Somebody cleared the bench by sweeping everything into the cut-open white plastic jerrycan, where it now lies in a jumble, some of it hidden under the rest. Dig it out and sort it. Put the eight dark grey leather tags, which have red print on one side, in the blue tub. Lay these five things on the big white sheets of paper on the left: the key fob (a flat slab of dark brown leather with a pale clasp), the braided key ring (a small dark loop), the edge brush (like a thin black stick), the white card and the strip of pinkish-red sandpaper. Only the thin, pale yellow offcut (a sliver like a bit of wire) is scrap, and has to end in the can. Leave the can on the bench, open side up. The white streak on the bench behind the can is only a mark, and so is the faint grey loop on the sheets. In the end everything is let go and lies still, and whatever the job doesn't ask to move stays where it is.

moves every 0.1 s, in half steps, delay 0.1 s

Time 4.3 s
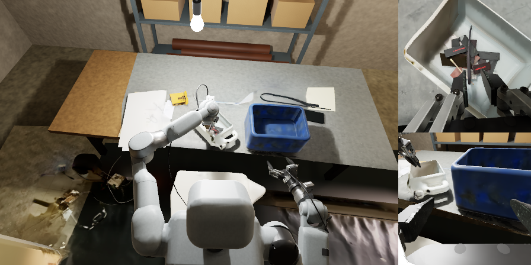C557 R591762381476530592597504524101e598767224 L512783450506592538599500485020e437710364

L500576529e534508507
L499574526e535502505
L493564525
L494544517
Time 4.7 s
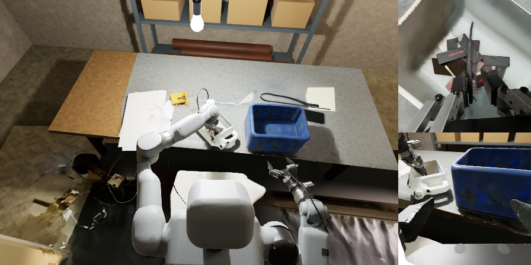C557 R591762381476530592597504524101e598767224 L513796456506592538599500485020e442713365

L498534504
L502516501e512486503
L502508501e512478503
L497500503501500503479
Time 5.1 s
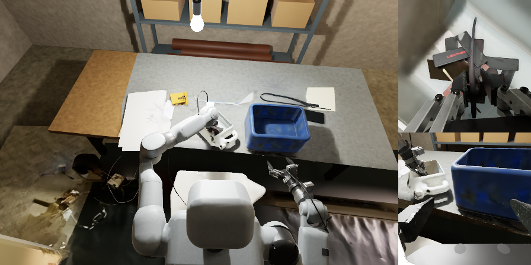C557 R591762381476530592597504524101e598767224 L513802457506593537599499486020e445714365

L499500502500500500479
L503500499500500500489
L503500499500500500495
L503500499500500500495
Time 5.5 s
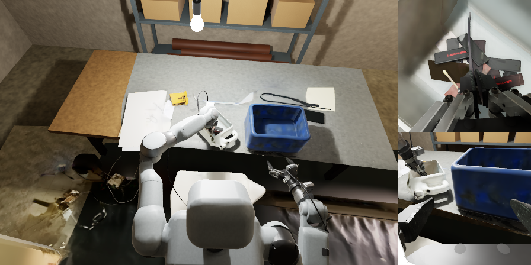C557 R591762381476530592597504524101e598767224 L513802457505593537599500485005e445712365

L503500499500500500495
L500476500
L500452500
L497416492
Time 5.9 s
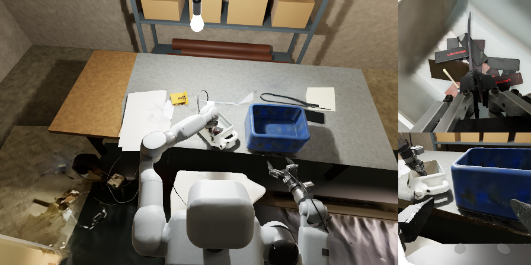C557 R591762381476530592597504524101e598767224 L513800457505593537599500486005e445711365

L493396481
L482390472
L473396463
L467422467
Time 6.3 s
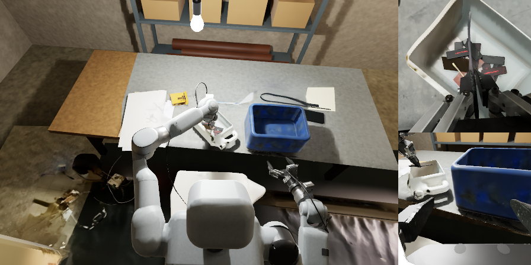C557 R591762381476530592597504524101e598767224 L510781452505593537599500486005e438702364

L472442474
L486472483
L496490494
hold
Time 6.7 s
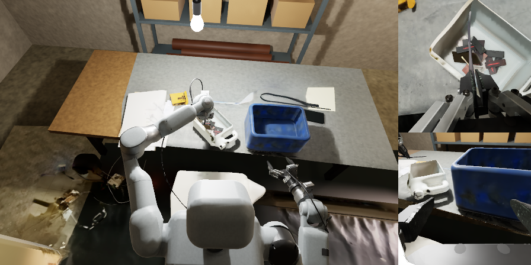C557 R591762381476530592597504524101e598767224 L505771448505593538599500486005e430696361

hold
hold
R475502513496500498460 L471500500503498499495
R451502526490500498460 L445500501507496499495
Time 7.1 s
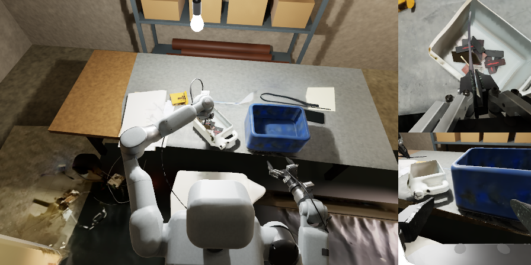C557 R591763381477531592597504523097e600766225 L504771448505592538599500486005e428696361

R421494534490496498460e560498551 L406500504512494499495
R411492541490496498460e589480565 L388504500512496499495
R406502538485494495472 L374514498509496500495
R408500539485494495484 L376522497507496499495
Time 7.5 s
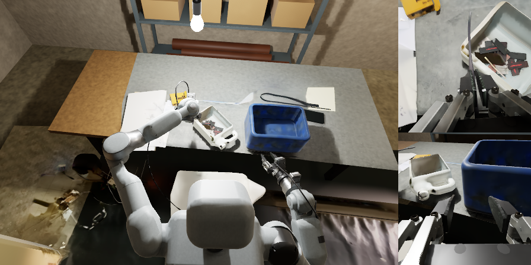C557 R578763388478539589597505522044e612765237 L485770450505589545599500489005e413698354

R413500542485494493495 L381538496507496499495
R417502543485494493500 L381552496507496499495
R425502545485494493500e567446653 L383562495507496499495e437514445
R432504548485494493500e546448655 L383564495506494501495e445510447
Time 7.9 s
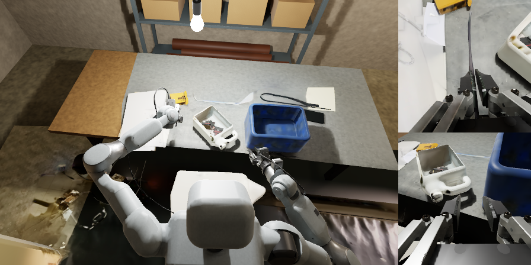C557 R561764397477551583597505524034e631755263 L460777450504586551600500492005e397702343

R438504553485494493500 L381566496506496501495
R441500557485494493500 L384566498507496499496
R440502559483492494500e500438645 L385572496504494500495
R445506558482490492500e494422638 L393570498506494501495
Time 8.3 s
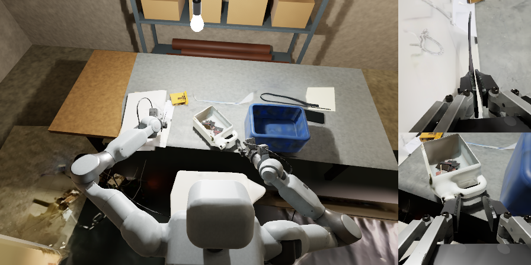C557 R548766406475562575596506527034e636746292 L438789451503582557600500495005e387705333

R463516552481484489500 L428566498504496502495
R473526540479476488500 L461564493
R494526543481472485500e506332569 L490536498500500500514
R506520549483470484500e491320564 L496514498500500500514
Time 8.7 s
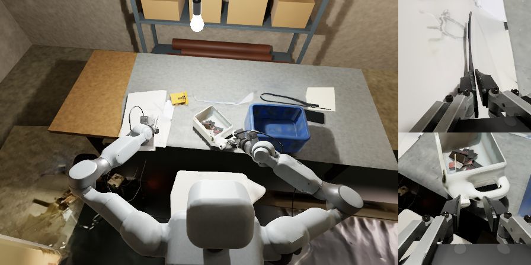C557 R537771413468574559591506542034e635725314 L425801450502581559600500497005e384709329

R507512562483468484500e463318571 L499502502500500500511
R506506573484468482500 Le504484506
R510500584488472479500 Le506482507
R506498584489472480500
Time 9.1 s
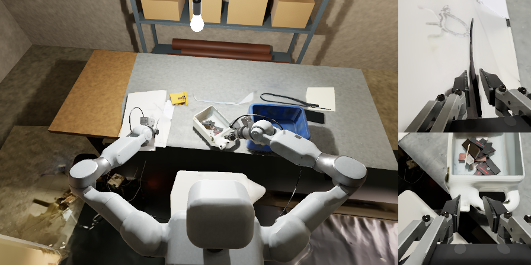C557 R533774423462583540577505563034e626693329 L425802450502581559600500497017e385708329

R501498586489470480500
R499498585489470480500e370446577
R499502581490470478500
R498504578492468479500
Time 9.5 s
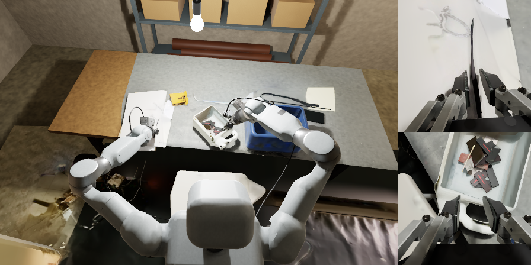C557 R530775436466591522559503581034e602678346 L425802450502581559600500497017e385707330

R499516565492468479500 Le504484506
R501526555493468477500e364540553 Le504482506
R504526539498474481500e398542537
R510524526500482485500
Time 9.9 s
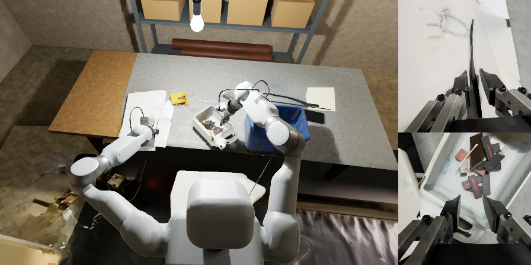C557 R527779446476597508536502593034e576682357 L425802451502581559600500497017e385705331

R511514514500492491500
R503506508
hold
hold
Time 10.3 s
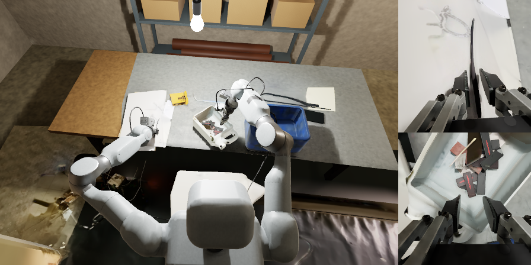C557 R528781448480598506531500595034e569686360 L425802450502581559600500497017e385705331

hold
hold
hold
hold
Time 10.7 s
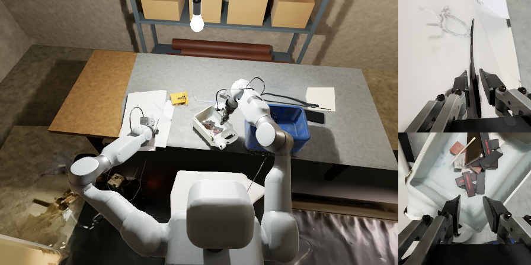C557 R529781448481598506531500595034e569687360 L425802450502581559600500497017e385705331

R491528500499496502500 L501488503
R482556501501492503500 L501478507
R477582498501488503500 L501462498500502500500
R472586498500488504500 L499452487500504500500
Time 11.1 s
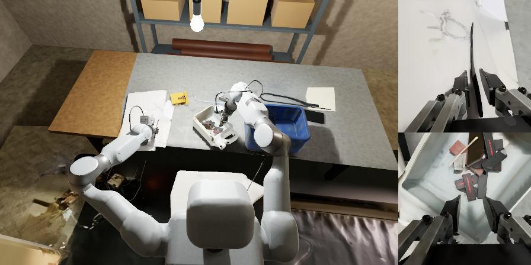C557 R527788449479598506527500596034e567691361 L425800451502581558600500496017e385704330

R475584502500490504500 L498424475501508498500
R479582503501490503500e477586507 L497402468502510501500
R487558505e483568503 L500406476504510500500
R484536502 L504426482503508499500
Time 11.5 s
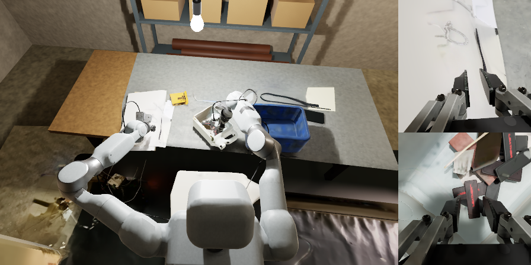C557 R523805449478597505519499598034e563704362 L425785446505581558600500491017e381699323

R496514505 L500464489e495474487
R499506502 L501484498e503474499
R500504500500500500466
R500504500500500500466
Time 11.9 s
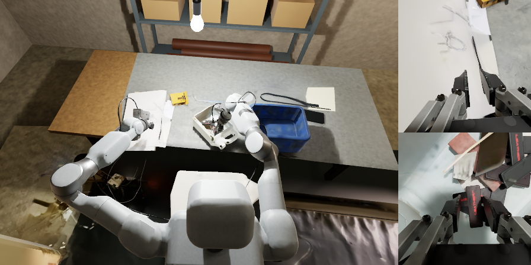C557 R521808449476597505519500598029e562709362 L425778444507581559599500489017e379695320

R501504498500500500476
R499504497500500500482
R499504497498500499481
R499502497498500499481
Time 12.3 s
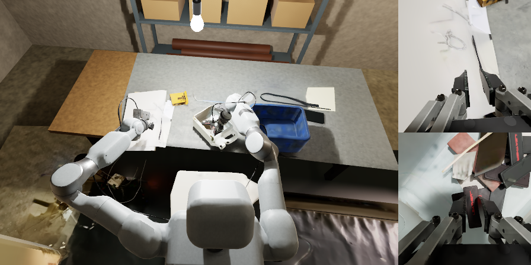C557 R521808449476597505519499598019e562709362 L425778444507581558599500489017e379695320

R501478498
R501452498
R510412502
R520384505e545432494 Le506480505
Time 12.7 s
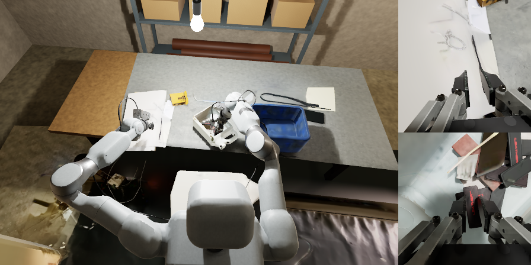C557 R521803448477597504518501598019e564705362 L425778444507581558599500488017e379694320

R544384505e558436489 Le508474506
R553392504
R557422504
R550442505
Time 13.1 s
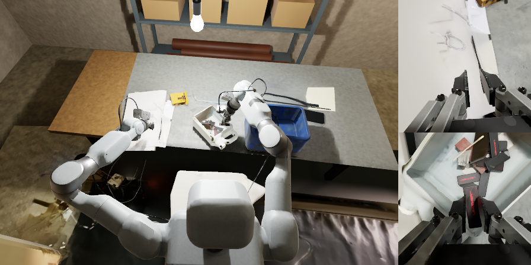C557 R531783449477597504519500598019e572694361 L425778444507581558599500488017e380692320

R526472501 Le506480505
R510486502 Le506480505
R499494502
R499494502
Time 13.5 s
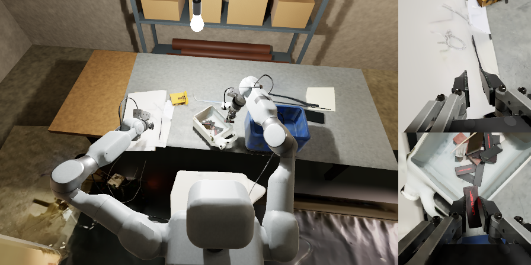C557 R536778449477597504519500598019e575691360 L425778444507581558599500488017e381690321

R499494502
R501496503
R501496503
hold
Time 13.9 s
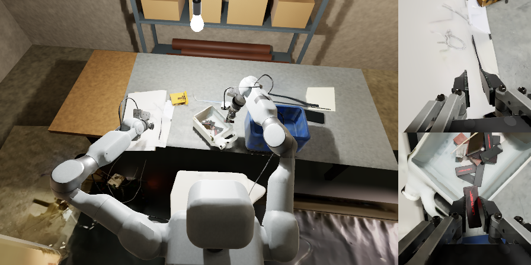C557 R535778449477597504519500598019e575691360 L425778444507581558599500488017e381690321

hold
hold
R516478498499504502490
R534456498501506503490
R560424499502512501490
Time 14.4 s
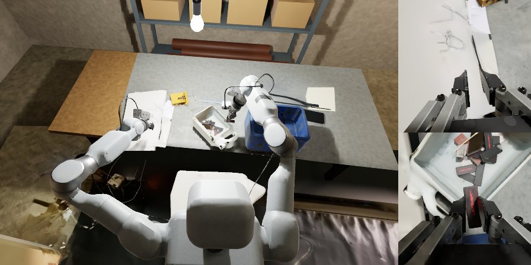C557 R537775449476597504520500598019e577689359 L425778444507581558599500488017e381690321

R572408495500514500490
R581404495501514503490
R592412496501516503490
R608430494502516501490
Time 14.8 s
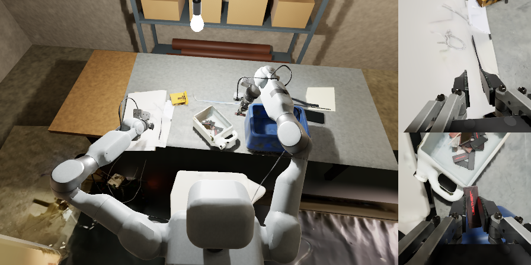C557 R552757448476597507529500596019e585680354 L425778444507581558599500488017e381690321

R614442497502516501490
R624476493501516503490
R625506495502516501490
R611556493500514500490
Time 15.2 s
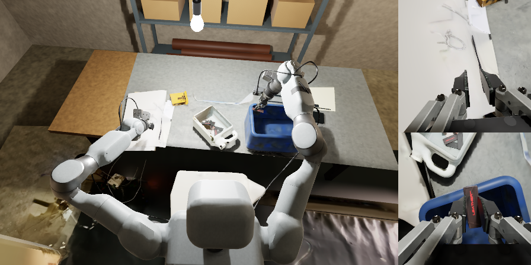C557 R575748447476596510539500592019e595677349 L425778444507581558599500488017e381690321

R588590494499512502490
R560620490497510503490
R542628490497510501490
R524632491497508501490
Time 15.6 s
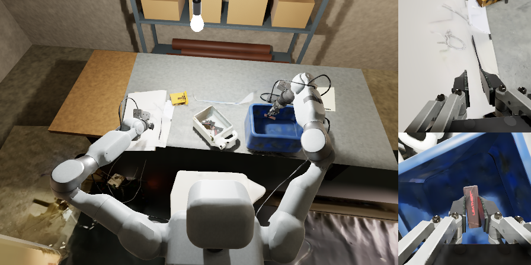C557 R593765447477596514547499588019e604685347 L425778444507581558599500488017e381690321

R518634490499506502490
R518630490499506502490
R518624489497506503490
R511596494e502566505
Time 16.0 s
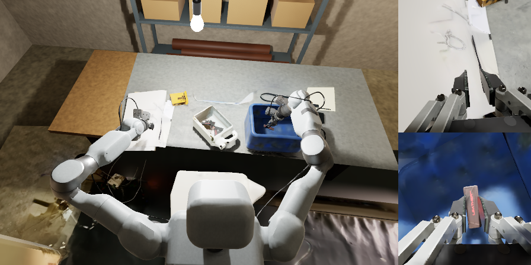C557 R597791446477596515551499586019e607696348 L425778444507581558599500488017e381690321

R507570499e501552503
R497532503501502503514
R500512500500502500514
R500502500500502500512
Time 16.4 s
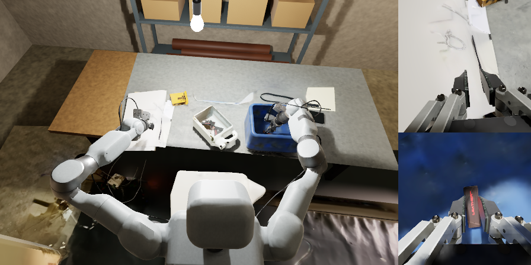C557 R598803445477596514552500585024e607705349 L425778444507581558599500488017e381690321

R498502499500500500505
hold
hold
hold
